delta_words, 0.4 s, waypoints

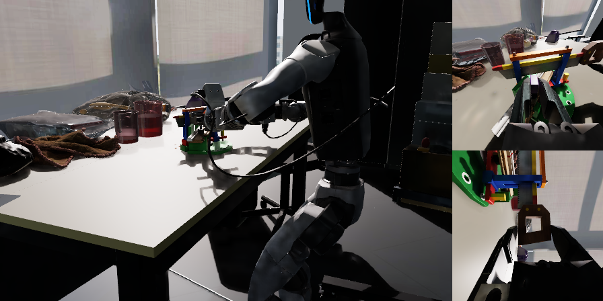R 41 213 1291, -98 0 21, 0 -100 1, 52. L -69 218 1154, -42 20 89, 91 5 42, 11. Camera 312, 0 26 97, 100 0 0

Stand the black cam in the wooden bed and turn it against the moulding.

R tipaway 0 close 40 L down 2 near 1 tipaway 5 close 11
